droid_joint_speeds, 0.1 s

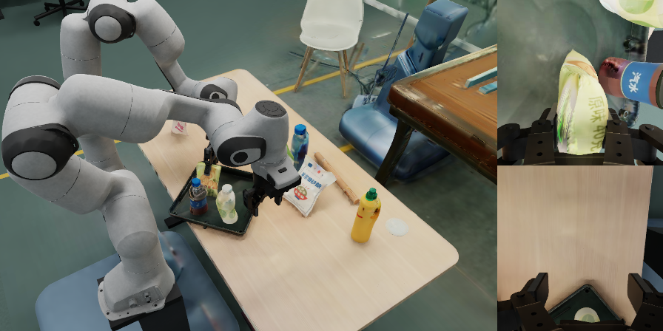R joints -4 -33 -10 -155 -6 122 32, 345 -334 270, 0 0 -100, -100 -8 0, 66. L joints -11 12 -5 -142 -39 123 15, 328 44 89, -47 -43 -77, -55 -54 64, 30. Camera -35 -959 1121, 33 64 -69, 88 -47 0

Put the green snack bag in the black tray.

[0.00, 0.00, 0.00, 0.00, 0.00, 0.00, 0.00, 0.23, 0.00, 0.00, 0.00, 0.00, 0.00, -0.01, 0.00, 0.65]
